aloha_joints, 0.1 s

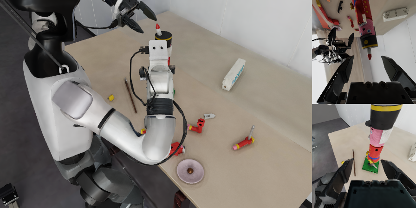R joints -44 -59 5 -33 81 63 9, 273 -32 191, 39 79 -48, 89 -46 -3, 69. L joints -140 82 -111 -6 89 -24 43, 309 62 299, 40 -76 -51, 92 35 19, 67. Camera -66 -547 624, 40 61 -69, 83 -56 0
[-2.440, 1.434, -1.939, -0.098, 1.562, -0.422, 0.742, 0.83, -0.762, -1.030, 0.082, -0.579, 1.418, 1.093, 0.150, 0.86]

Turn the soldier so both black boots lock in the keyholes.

[-2.496, 1.491, -1.936, -0.289, 1.413, -0.534, 0.464, 0.85, -0.595, -0.999, 0.060, -0.595, 1.374, 1.023, 0.120, 0.85]
